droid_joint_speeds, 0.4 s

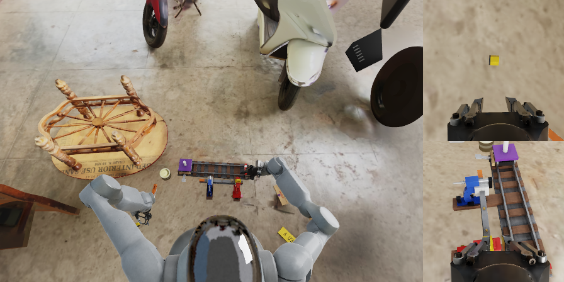R joints -22 48 -24 69 8 -14 -59, 509 -159 191, 10 57 -82, 99 -17 0, 20. L joints -27 -46 135 -89 100 -24 2, 275 443 95, -9 19 -98, 84 55 3, 40. Camera 46 17 1541, 47 1 -88, 0 -100 -1

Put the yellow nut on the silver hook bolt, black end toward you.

[0.00, 0.00, 0.00, 0.00, 0.00, 0.00, 0.00, 0.79, 0.09, -0.01, 0.08, 0.10, 0.14, 0.09, -0.06, 0.59]
